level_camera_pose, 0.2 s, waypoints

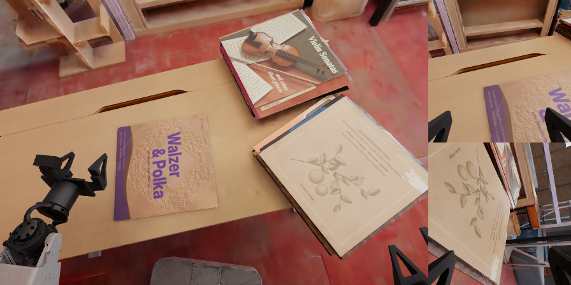R 327 557 4, -26 29 92, 23 -91 35, 89. L -382 552 206, 10 36 93, 99 1 -11, 89. Camera 725, -10 92 39, 99 10 0
R582639251474529592523409535089 L405638301510536593599501489089

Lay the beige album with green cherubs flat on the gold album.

R583647252471531591511407535089
